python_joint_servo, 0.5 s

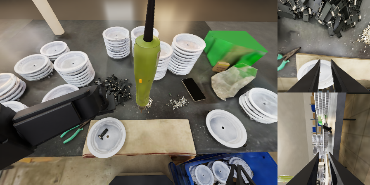R joints 33 17 -12 -113 -111 8 -8, 289 -365 37, 98 -21 0, 0 0 -100, 25. L joints 83 -30 -97 84 116 60 -54, 523 165 78, 8 -9 -99, 17 -98 10, 27. Camera 329 35 539, 54 -2 -84, -2 -100 1
right.servo_j([0.579, 0.301, -0.208, -1.965, -1.932, 0.146, -0.138])
right.gripper.move(0.025)
left.servo_j([1.450, -0.532, -1.685, 1.463, 2.023, 1.041, -0.949])
left.gripper.move(0.027)

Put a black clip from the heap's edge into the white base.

right.gripper.move(0.026)
left.servo_j([1.289, -0.446, -1.398, 1.301, 2.023, 1.243, -0.786])
left.gripper.move(0.032)
